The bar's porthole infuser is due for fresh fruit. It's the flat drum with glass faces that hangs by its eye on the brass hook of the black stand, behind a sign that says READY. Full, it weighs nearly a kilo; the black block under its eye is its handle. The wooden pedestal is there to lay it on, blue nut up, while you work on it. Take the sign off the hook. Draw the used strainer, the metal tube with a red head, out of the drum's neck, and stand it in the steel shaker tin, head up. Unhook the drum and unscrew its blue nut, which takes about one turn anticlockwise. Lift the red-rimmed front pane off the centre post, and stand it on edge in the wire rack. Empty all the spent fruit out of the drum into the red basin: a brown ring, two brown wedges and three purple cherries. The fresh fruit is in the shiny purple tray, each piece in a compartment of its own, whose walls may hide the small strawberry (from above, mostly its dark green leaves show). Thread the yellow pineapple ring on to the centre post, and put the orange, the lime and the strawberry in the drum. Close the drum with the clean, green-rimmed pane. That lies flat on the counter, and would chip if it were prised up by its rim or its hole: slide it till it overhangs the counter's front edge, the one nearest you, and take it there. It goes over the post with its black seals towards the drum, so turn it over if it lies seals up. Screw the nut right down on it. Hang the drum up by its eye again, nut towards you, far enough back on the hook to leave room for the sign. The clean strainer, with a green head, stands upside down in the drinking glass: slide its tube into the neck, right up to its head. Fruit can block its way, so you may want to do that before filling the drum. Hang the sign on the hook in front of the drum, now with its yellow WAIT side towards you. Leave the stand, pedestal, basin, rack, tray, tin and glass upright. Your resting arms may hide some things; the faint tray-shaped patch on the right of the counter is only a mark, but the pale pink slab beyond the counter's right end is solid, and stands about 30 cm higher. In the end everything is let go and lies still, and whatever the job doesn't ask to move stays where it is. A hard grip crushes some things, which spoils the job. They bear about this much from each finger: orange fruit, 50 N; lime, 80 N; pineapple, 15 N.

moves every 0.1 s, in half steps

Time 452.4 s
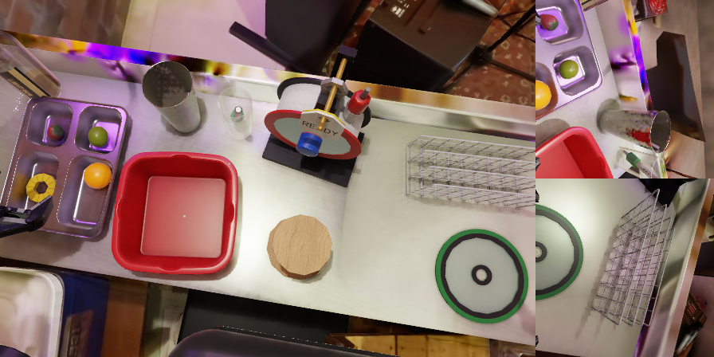C577 R617661251486582555597501523107e583648164 L405663289543557570586498449107e420649180

R482496512505494503495 L517488505500506500500
R463492521510488508495 L534478510500512500500
R429482542517476517485 L569454521500524502488
R401476560525466522488e487512517 L595438527499532504488e424484539
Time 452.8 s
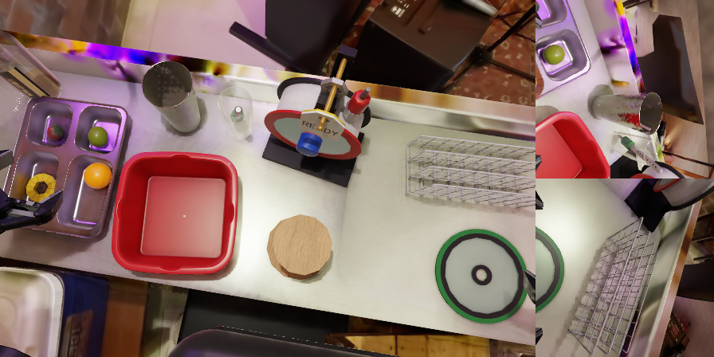C577 R606659258471575560593507536096e580650166 L415656292551558564579498439101e414648185

R391472568529464523481e487514519 L606428533501536506483e410482562
R394472563526464521487 L606430531499538506489
R391472568529464523481 L608428532501538504486
R389472570529462525486 L610424534501538504490
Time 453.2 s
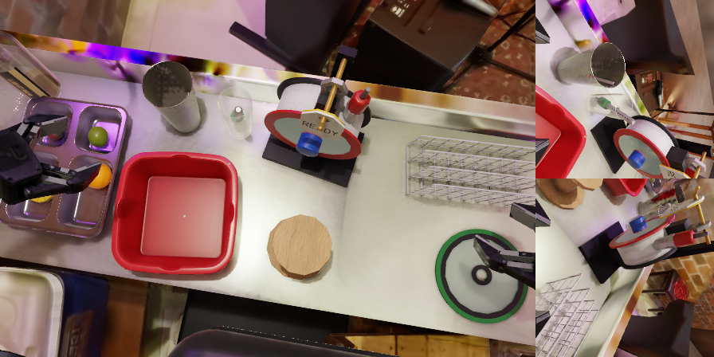C577 R583654271444555561578512562073e576654173 L437643298564560548561498421083e398644203

R389472568530462527480e493514540 L612430532501538504486
R389472568528462527486e506508540 L614436531505536503490
R394478563525464522481 L618450530505532503487
R391474568527462523487 L621460528503532504491
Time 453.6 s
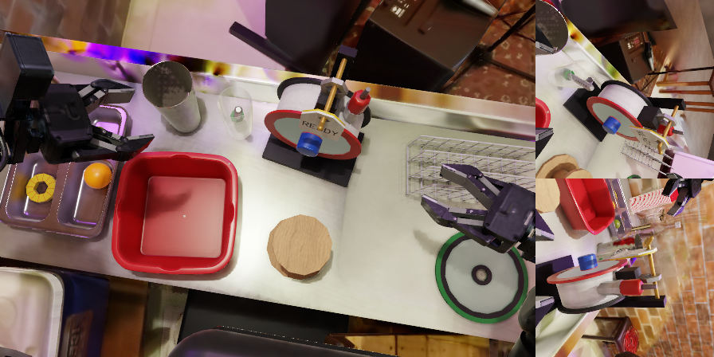C577 R560648284420531551556509582050e575657183 L461632303572562531540499408067e394639232

R390472566527462525481e501510567 L625470525502530502489
R392470565527464525487e510504571 L629478524502528502492
R422482548519472515488 L632480522502530502489
R445488533512482510494 L632480520502530502492
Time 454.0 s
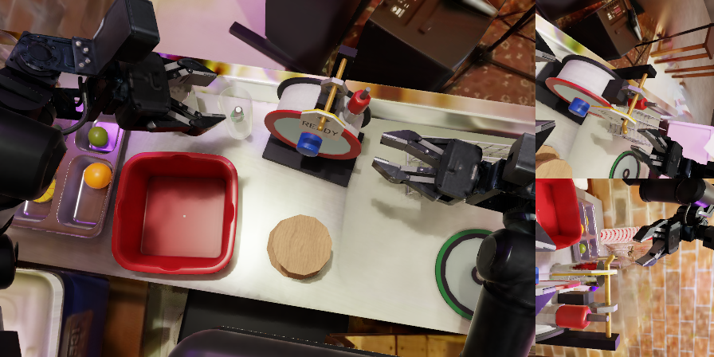C577 R541644295407511535535501594032e575658195 L487628308576562516521500402054e404634256

R475492517507492507500 L632480520502528502489
R491496506e535490500 L632482520502528502492
Re545488491 L628482520502528502489
R501508496 L624484521500526502492
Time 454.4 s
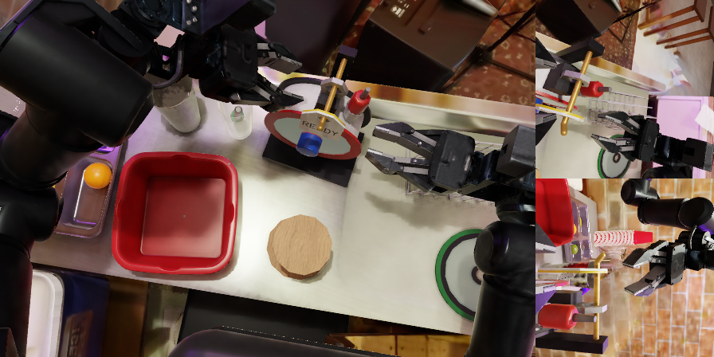C577 R539642297406508533533499594031e579657196 L513625312578563501501501400041e419628272

R497504496 L592488515500520502493
L563490510500514502500e535468532
Re520494496 L530496507e511480516
Re520494496 L507498505
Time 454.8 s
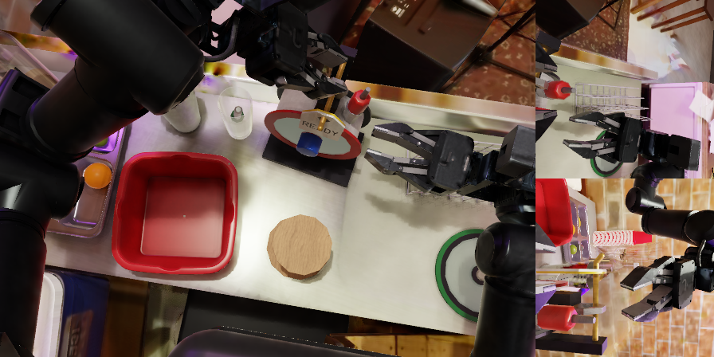C577 R539642297406508533533500594031e580656196 L524624314577563495492501400037e427623278

R500506498
R500504500
hold
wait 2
R481504508500500498495
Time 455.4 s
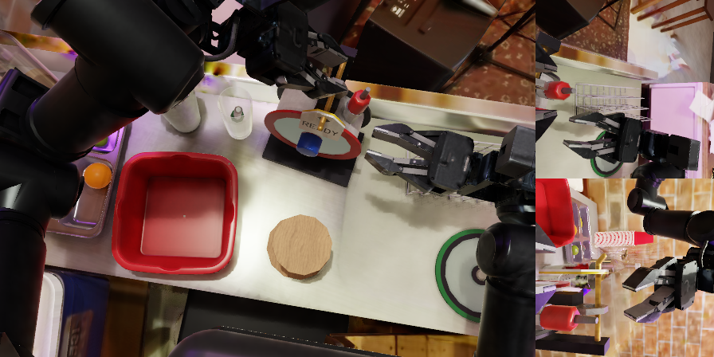C577 R539643297406509533533500594030e581656196 L524624314577563495492501400037e427623278

R462506515500500498495
R447504520500500502493
R441504523500502502495
R449502520498500500495e501498516
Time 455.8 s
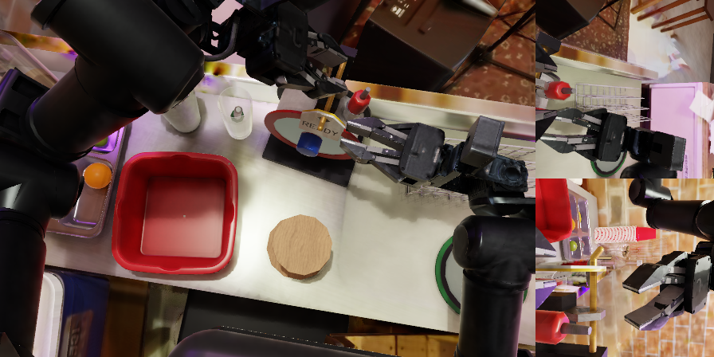C577 R529644301407509535535500594022e578657198 L524624314577563495492501400037e427623278

R458500514e511496516
R481502508500498498488
R492500501500500500489
R500500500500500500491
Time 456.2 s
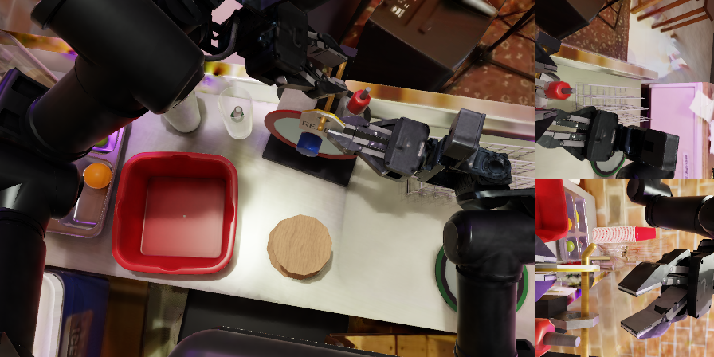C577 R525644303406509534534500594009e579656200 L524624314577563495492501400037e427623278

R500500500500500500494
R500500500500500500495
R500500500500500500495
R500500500500500500495
R500500500500500500495
R500500500500500500504
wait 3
R496496491487500505500
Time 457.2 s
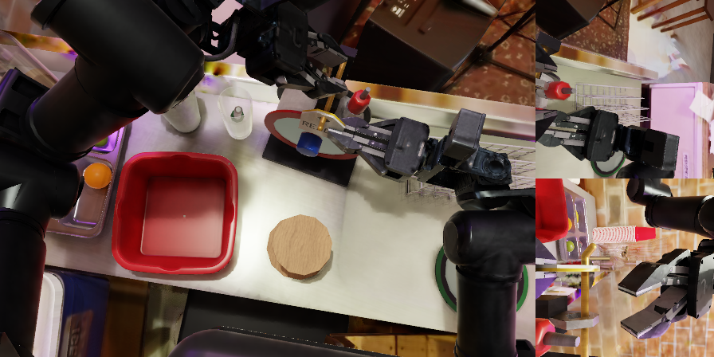C577 R525644303406509534534502594006e579657200 L524624314577563495492501400037e427623278

R495490483473498509500
R491488475466498513500
R491488473464500515500
R489484476474502511500e507498495
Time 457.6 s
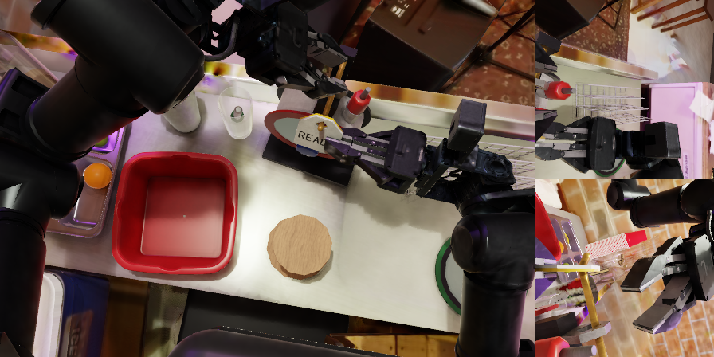C577 R523643298405508531532528590006e578657200 L524624314577563495492501400037e427623278

R489480476483502507500e511496494
R502496457499502496500
R510508443514504487500
R536544434532510474500
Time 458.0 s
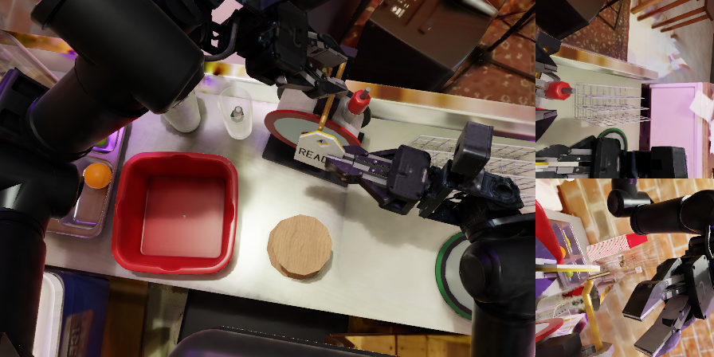C577 R525642290407511535537521591006e581655190 L524624314577563495492501400037e427623278

R560572430547514460500
R557592436546506451500
R544594451545498447500
R539588468548494442500
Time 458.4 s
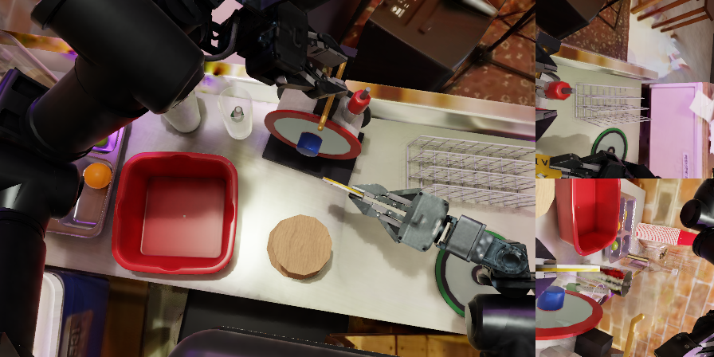C577 R536658280416529547538469587006e586648169 L524624314577563495492501400037e427623278

R538588474550494440500
R536584477550492440500e510480468
R537584479548492440500e503484471
R537580483550494440500
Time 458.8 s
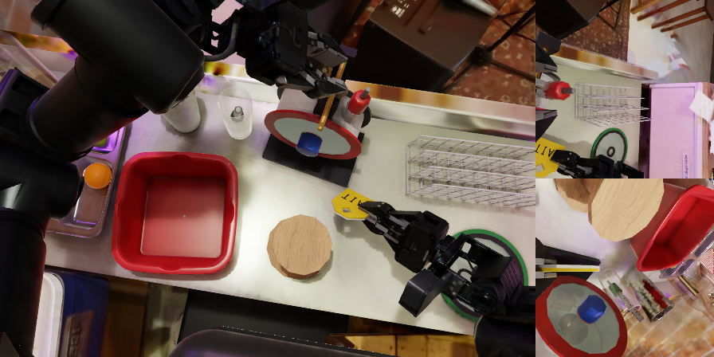C577 R544675277432545558508426566006e588644162 L524624314577563495492501400037e427623278

R537580481550494440500
R533576481543494447500
R527570483536496456500
R516560489522498475500
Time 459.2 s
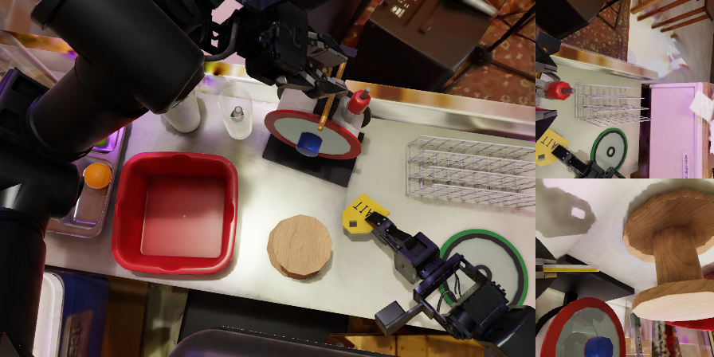C577 R550690274447547570474412540006e585643157 L524624314577563495492501400037e427623278

R504554491507500493500
R500546498
R496538501
R496520503500500500514
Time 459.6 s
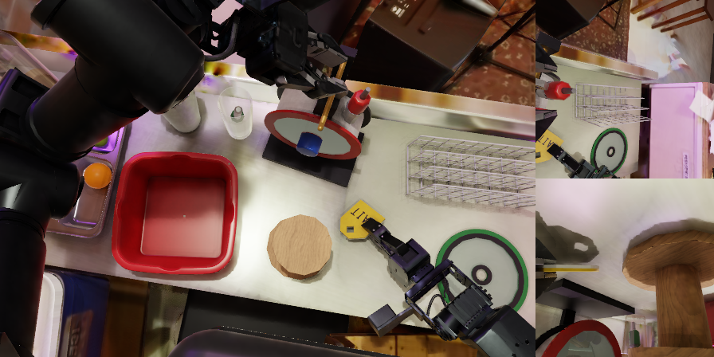C577 R551699273448547571472412538008e584644158 L524624314577563495492501400037e427623278

R498504502500500500511
R501496504500500500507
R501498504
R498498502
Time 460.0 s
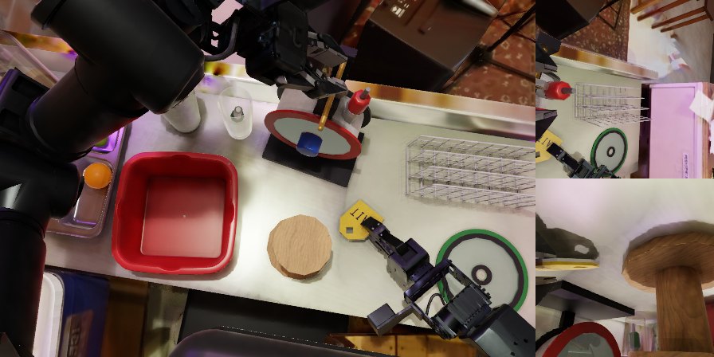C577 R551700274448548571472412538016e584644158 L524624314577563495492501400037e427623278

hold
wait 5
R510490488 L512510500500500500495
R519480474 L524520497500500500495
R529452470481498506507 L538534495500502498490
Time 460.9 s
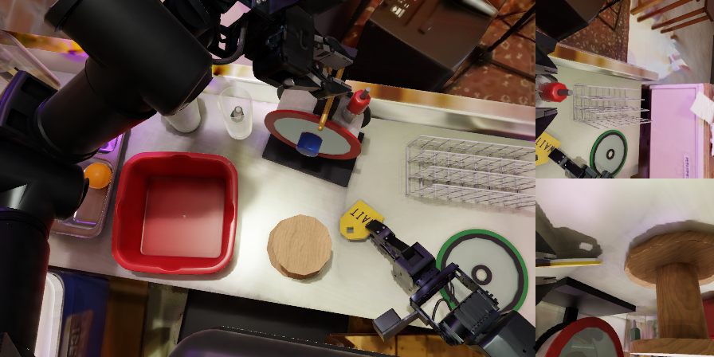C577 R553696271447549569474413541017e586641156 L527626314577563495493502400032e429624278

R531424470460498514507 L544542496500504498493
R534398485450498514514 L542540494498502500494
R530390488442496515511 L535534493
R524378496441498511515 L529526494
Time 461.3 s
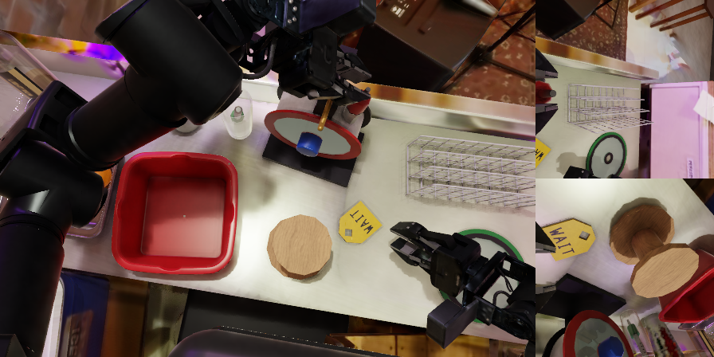C577 R558675266439566545484435574033e599635160 L535633314577563495492502400025e434627277

R520376498442502503510 L526522495
R508372500446506496512 L516512497500502500494
R505372503449510489508 L506506497500502500494
R499370504450510485510 L500502498500500500488
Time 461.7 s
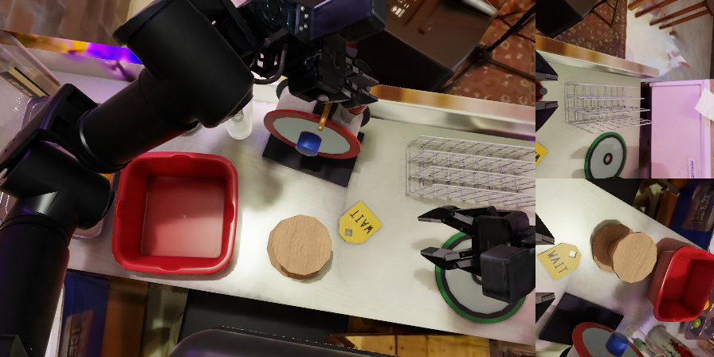C577 R560652264442580515491475596047e614627175 L538635314577563494491502400019e435628277

R499370506452508481507 L500502498500500500489
R503396507466506482506e580382629 L500502498498500500490e493492503
R509420513481504485500e552392590 L500502500498500500493e493490505
R510460510492502489500 L498502502500500502494
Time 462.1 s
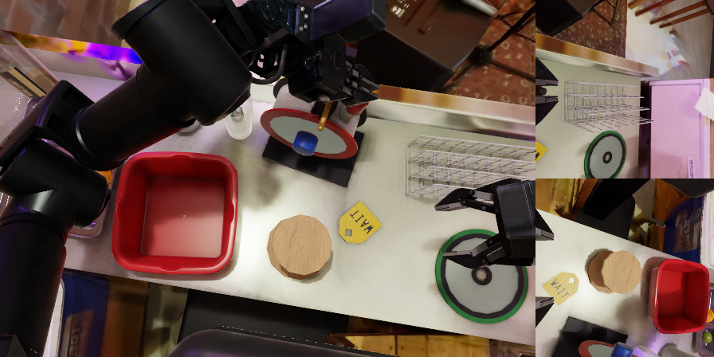C577 R560635264449586496493501600054e627610196 L538635313577563493491501400010e434627277

R506482511 L500500500500500500495
R501496504 L500500500500500500495
L500502500500500500504
hold
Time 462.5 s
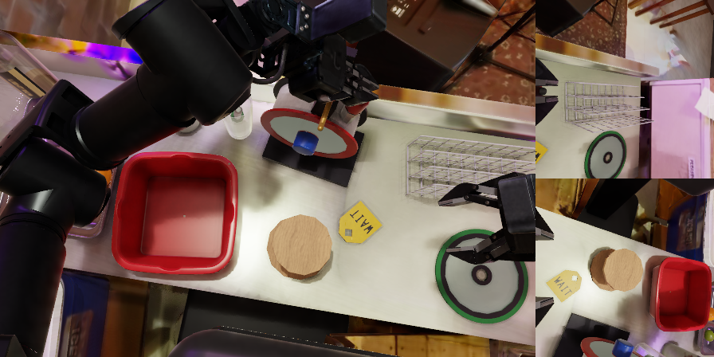C577 R560633265450587496493500600054e627608198 L538635313577563493490501400010e434627277

hold
L498490500
L500478500
L502460500
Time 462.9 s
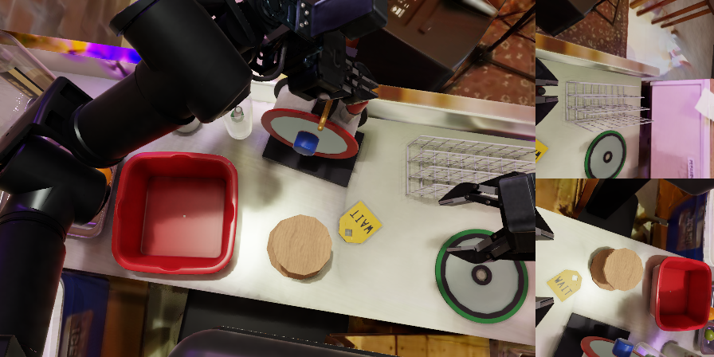C577 R560633265450587497494500600054e627608198 L537633313577564493491500400010e435625278

L504444499
L504436499501500496500
L504434501
L504434499
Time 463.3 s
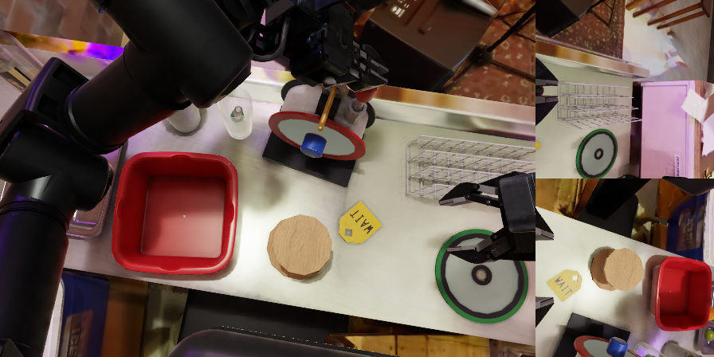C577 R560633265450587497494500600054e627608198 L537622313578563493491500400010e437620281

L504432499501500496500
L504434499
L504434499e506454519
L504442499e501454518
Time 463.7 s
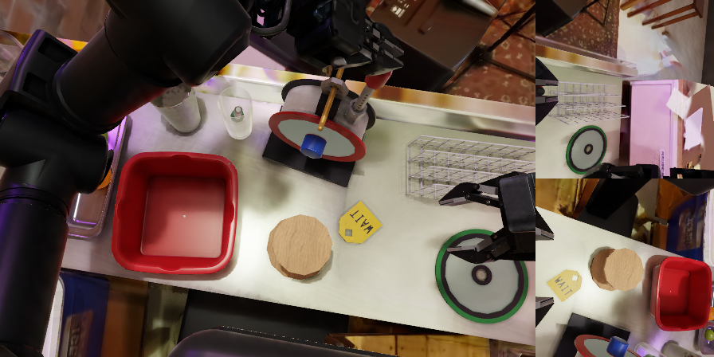C577 R560633265450587497494500600054e627608198 L538610312579561493491500400010e440613285

L501448504502500498500
L501472504
L502488500
L502496498
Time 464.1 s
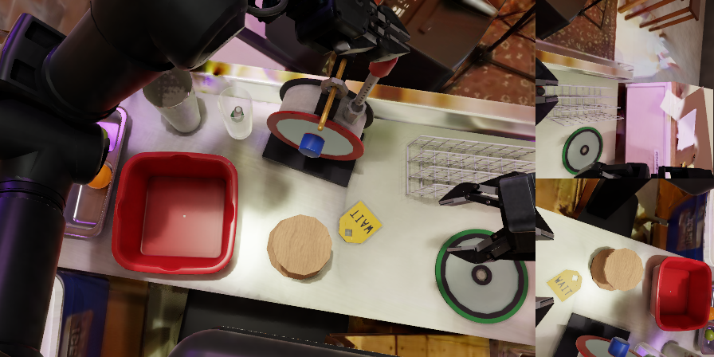C577 R560633265450587497494500600054e627608198 L538605313579561494491501400010e440609286

L502496498
L502496498
L502498498
L502498498
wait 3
L502476498
L502456498
L494418503
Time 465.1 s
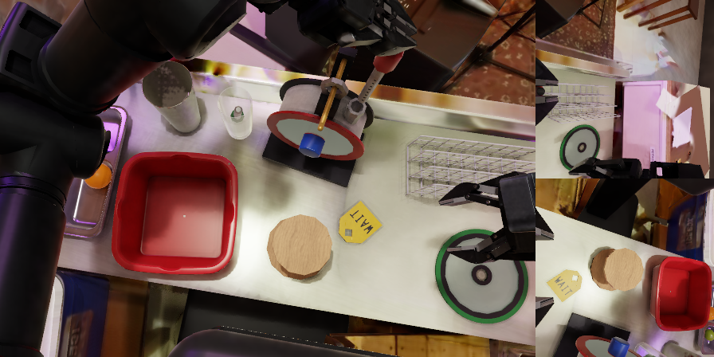C577 R560633265450587497494500600054e627608198 L538599313579561492491500400010e440605287

L485396507502498500500
L439424524504488497500
L399466536502480498500
L376504542500476498500e389500484
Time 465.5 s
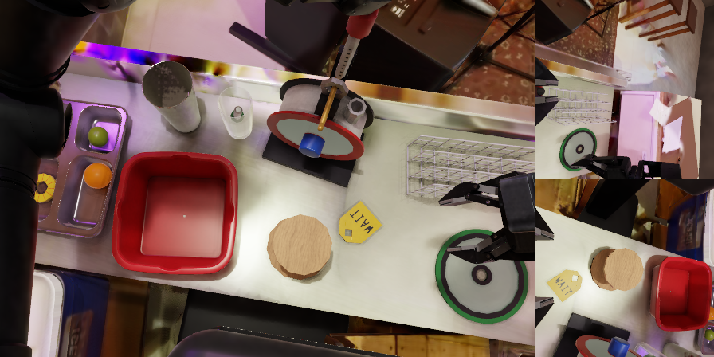C577 R560633265450587497494500600054e627608198 L524588317580560499499500400010e432597288

L373516540502476500500
L374534534502478500500
L379548525500480500500
L378556523498480498500
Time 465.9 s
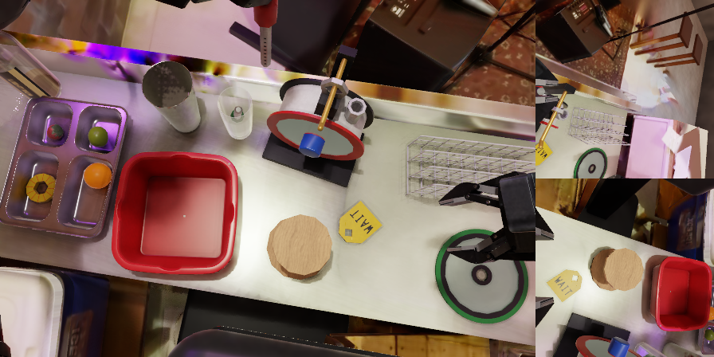C577 R560633265450587497494500600054e627608198 L499594324580559512515501401010e411603280

L378558523500480498500
L376560524500480500500e395520418
L378560521498480500500e400508411
L377562526498480502500
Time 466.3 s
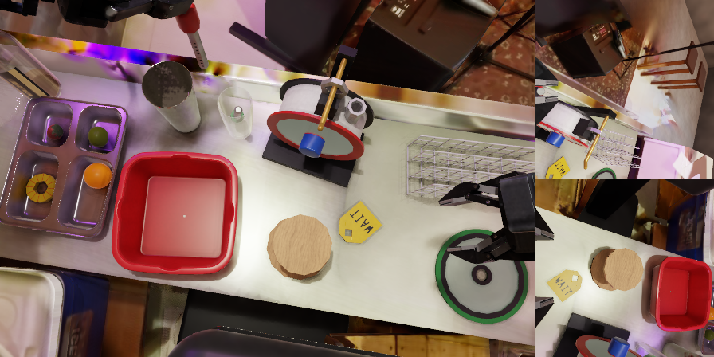C577 R560633265450587497494500600054e627608198 L474604329578558523528501404010e391608264

L384566522498482500500
L416588516496486501500
L443608511496490501500
L476630503496494501500
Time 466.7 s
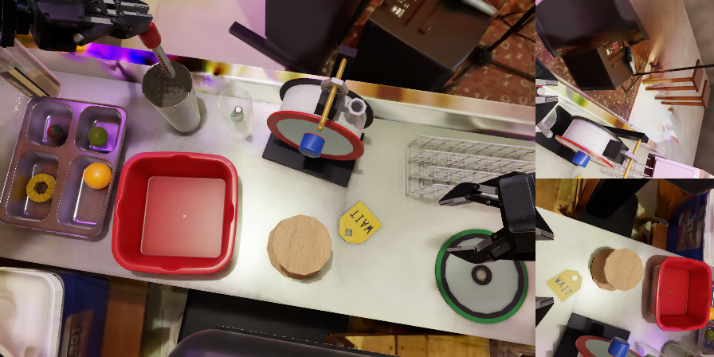C577 R560633265450587497494500600054e627608198 L459621332576557530536502407010e382612249

L494640499
L507646495
L509646496e521562470
L509632494e524558475
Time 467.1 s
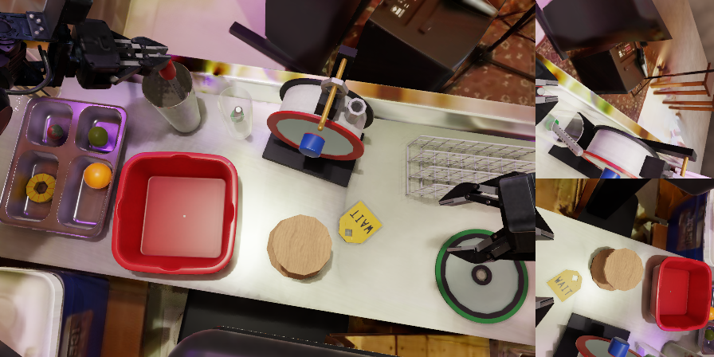C577 R560633265450587497494500600054e627608198 L460648333575558531537502407010e384622242

L511614492
L503580495
L501556496
L500526498498500500514
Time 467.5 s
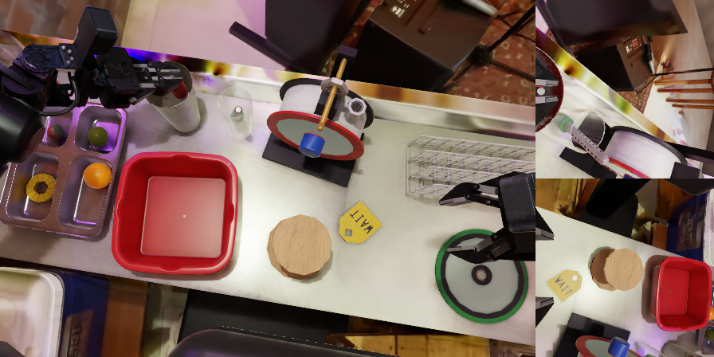C577 R560633265450587497494500600054e627608198 L461663333576558530537500407011e386628239

L500512498498500500512
L500504498500500502509
hold
hold
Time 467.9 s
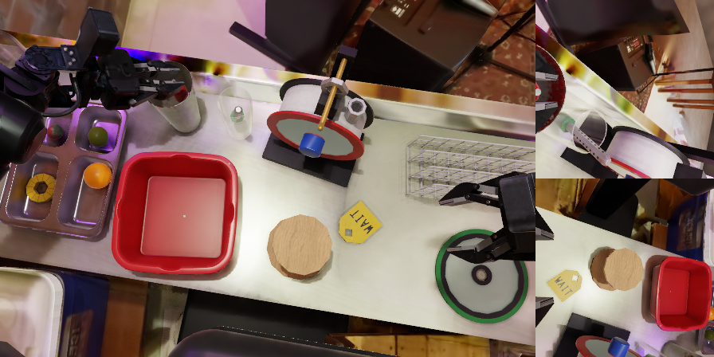C577 R560633265450587497494500600054e627608198 L461663333576558530537500407021e386628239

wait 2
L491480496
L482458493
L486424492502506498500
L495404487501510496500
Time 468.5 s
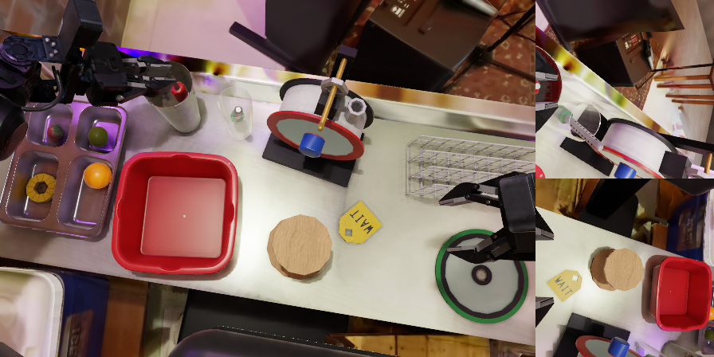C577 R560633265450587497494500600054e627608198 L459653330577558527534498406021e385625241

L548412493502524491510e516496540
L599432497504538487510e548520568
L630442498503542481514
L630440500503544481510
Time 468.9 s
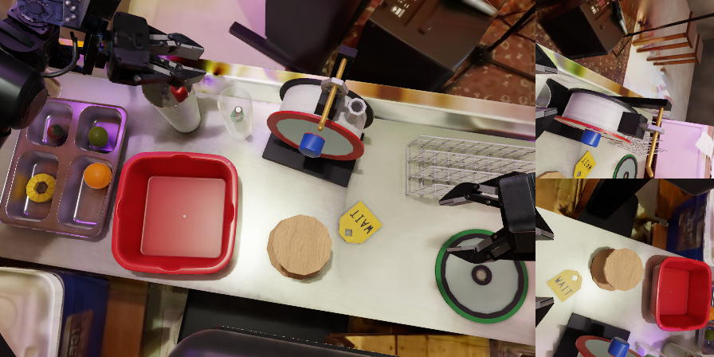C577 R560633265450587497494500600054e627608198 L478640328586550505508497400035e393626252

L627454494503542483513
L626466488503540483508
L621498475501540485510
L618524467500536488507
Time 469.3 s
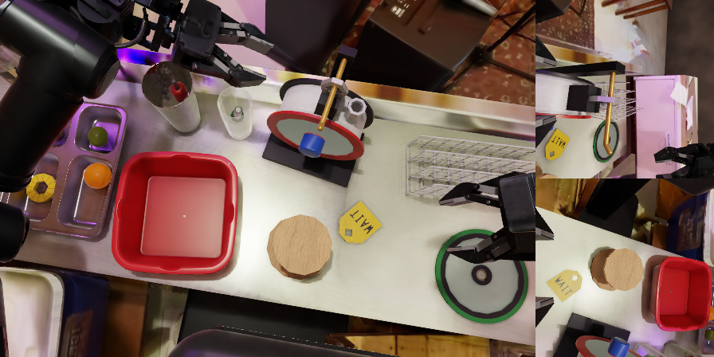C577 R560633265450587497494500600054e627608198 L503637324589540480478499402048e408630265

L588528471498526490506e573530519
L561520478499518492500e555524510
L527508493499508496500
L508504499
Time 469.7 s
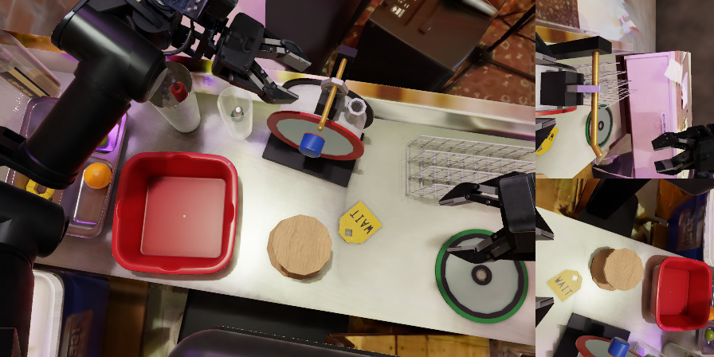C577 R560633265450587497494500600054e627608198 L514641320588537469467499405052e418634267

hold
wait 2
L519504494499500496500
L539510489499502494500
L552518482497504494500
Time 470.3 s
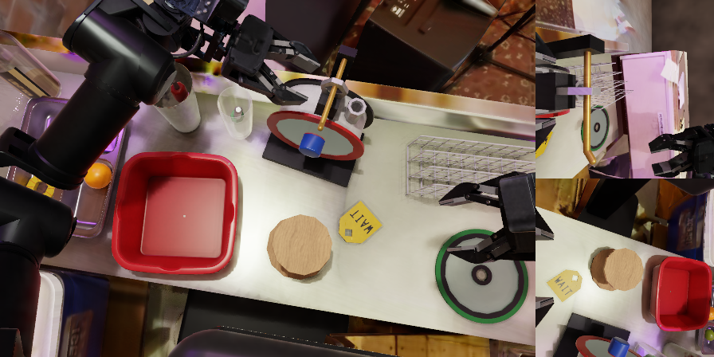C577 R560633265450587497494500600054e627608198 L518642319589534469467500406052e421635267

L554520482497502494500
L545518481
L535516483
L519510490500500500460
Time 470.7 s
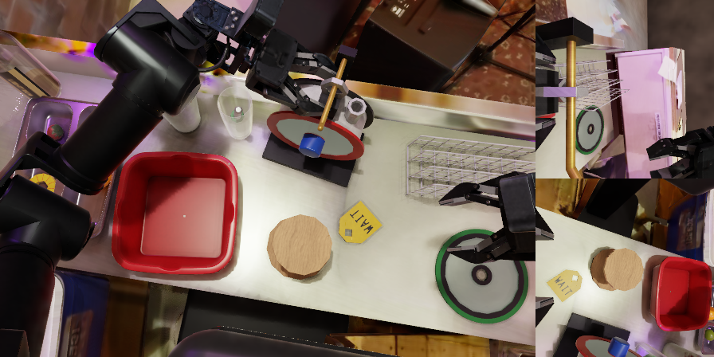C577 R560633265450587497494500600054e627608198 L527644316589532468466501406047e426637267

L507504497500500500460
L502502500500500500460
L500502500500500500460
L500502500498500500460
